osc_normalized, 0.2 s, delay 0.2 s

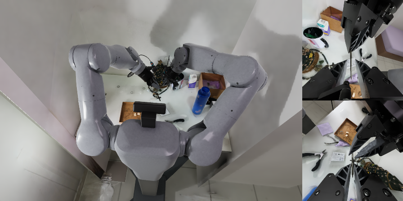R 417 -48 209, 3 39 -92, 81 53 25, 4. L 406 -15 194, -10 -66 -74, -95 -16 26, 20. Camera -249 -34 944, 59 5 -80, 9 -100 0

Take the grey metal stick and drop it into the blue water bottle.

[0.000, 0.000, 0.000, 0.000, 0.000, 0.000, 1.00, -0.001, 0.003, 0.003, 0.000, 0.000, 0.000, 0.37]
